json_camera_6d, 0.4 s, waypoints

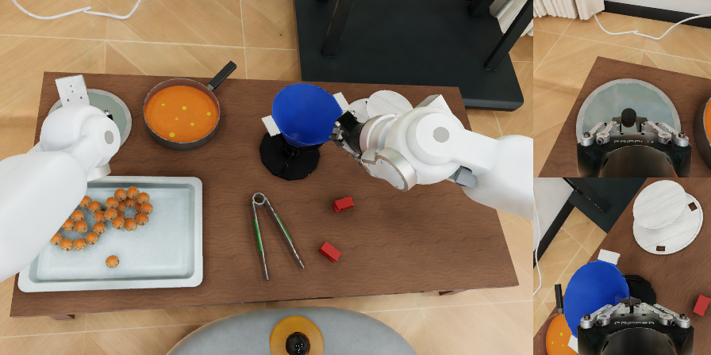R 124 -77 830, -24 -12 96, 57 79 24, 2. L -360 -116 895, -34 -22 91, 93 -24 29, 22. Camera 1068, 18 -41 -90
{"right": {"position": [0.124, -0.077, 0.830], "rotation": [0.786, -0.607, 0.119, 0.571, 0.786, 0.238], "gripper": 0.002}, "left": {"position": [-0.360, -0.116, 0.895], "rotation": [-0.159, -0.945, -0.285, 0.925, -0.244, 0.291], "gripper": 0.022}}

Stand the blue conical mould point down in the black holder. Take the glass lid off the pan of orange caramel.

{"right": {"position": [0.124, -0.076, 0.832], "rotation": [0.790, -0.602, 0.117, 0.566, 0.789, 0.239], "gripper": 0.021}, "left": {"position": [-0.360, -0.116, 0.895], "rotation": [-0.158, -0.945, -0.286, 0.925, -0.243, 0.291], "gripper": 0.006}}
